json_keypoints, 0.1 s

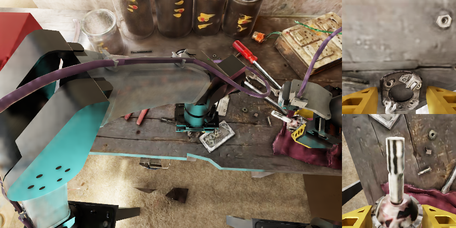R 228 -230 123, 7 33 -94, 97 -26 -2, 40. L 248 -17 12, -1 1 -100, 4 -100 -1, 40. Camera 54 3 547, 39 8 -92, 9 -100 -5
{"right": {"points": [219.5, -269.6, 235.9, 199.2, -222.8, 123.3, 256.7, -238.1, 122.3]}, "left": {"points": [249.6, -17.6, 132.5, 249.5, -46.6, 12.3, 247.3, 13.0, 12.7]}}

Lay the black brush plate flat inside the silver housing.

{"right": {"points": [219.5, -269.7, 235.8, 218.3, -227.9, 122.9, 237.6, -233.1, 122.5]}, "left": {"points": [249.5, -17.8, 132.4, 249.3, -43.8, 12.2, 247.5, 9.9, 12.6]}}
